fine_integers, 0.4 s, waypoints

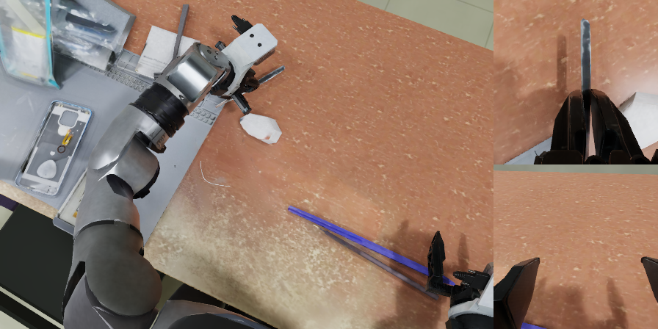R 297 -205 89, 90 27 -35, 27 -96 -4, 81. L 393 199 49, 49 -25 -83, -46 -89 0, 6. Camera 65 27 731, 27 15 -95, 49 -87 0
29747,-20548,8888,-24189,-2980,-16607,8140,39332,19881,4903,28023,-6743,8404,599

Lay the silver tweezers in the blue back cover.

29747,-20548,8888,-24189,-2980,-16607,8140,28037,31319,6993,29322,-2869,8720,0
